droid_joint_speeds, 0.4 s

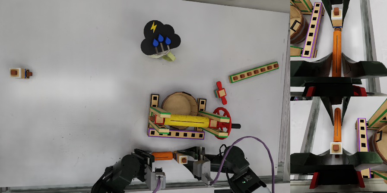R joints 31 89 24 20 -53 -37, 186 -52 30, -5 90 -43, 100 4 -4, 31. L joints -33 83 21 18 47 37, 185 64 27, 3 -87 -49, -100 -2 -2, 31. Camera 449 208 702, -5 -17 -98, 4 -99 16

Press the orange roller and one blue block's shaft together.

[0.01, -0.05, -0.01, 0.11, 0.03, 0.00, 0.78, -0.01, -0.02, 0.01, 0.08, 0.02, -0.03, 0.79]
